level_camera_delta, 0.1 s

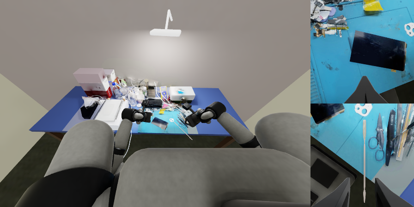R 220 549 359, -24 92 33, 81 0 58, 27. L -48 563 407, 35 79 50, 92 -21 -32, 0. Base. Camera 698, 0 72 70, 100 0 0

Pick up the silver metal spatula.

R500506500498499499489 L499508501498500500500 B500500500
